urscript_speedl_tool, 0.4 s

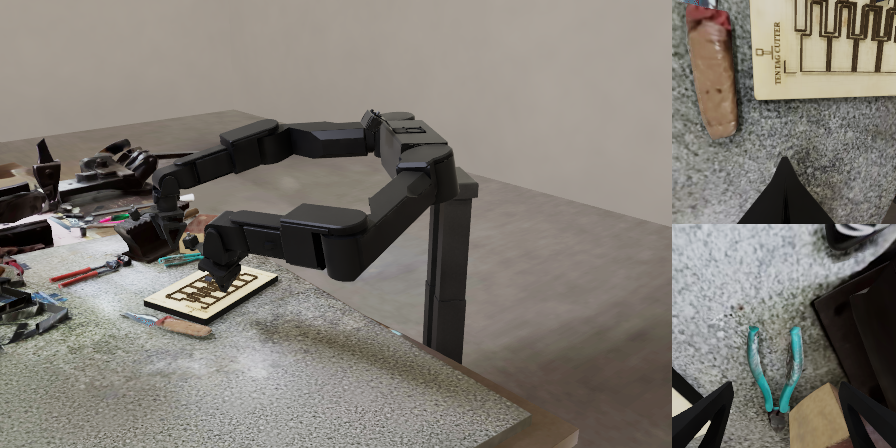R -464 705 1807, -3 100 -1, -51 0 86, 82. L -253 673 1428, -10 94 32, 50 -23 84, 0. Base. Camera 775, 0 34 94, 100 0 0

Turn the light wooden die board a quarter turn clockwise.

speedl(in_tool([-0.001, 0.003, 0.099, 0.01, -0.03, 0.02]), a=5) # right
rq_move(45) # right
speedl(in_tool([0.000, -0.001, 0.001, 0.00, 0.00, 0.00]), a=5) # left
rq_move(255) # left
set_base([0.000, 0.000, 0.000])
